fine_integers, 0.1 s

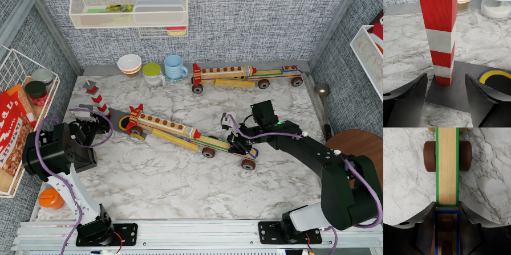R 292 -131 82, 24 68 -69, 94 -33 -1, 32. L 453 397 67, 99 -12 -6, -12 -99 0, 53. Camera -117 3 859, 54 1 -84, -1 -100 -2
29186,-13095,8209,-20689,-14614,-8764,3206,45261,39688,6723,22282,-1275,20919,5331

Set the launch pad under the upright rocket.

29185,-13087,8212,-20707,-14601,-8776,0,46391,39789,6906,22172,-1376,20959,5433
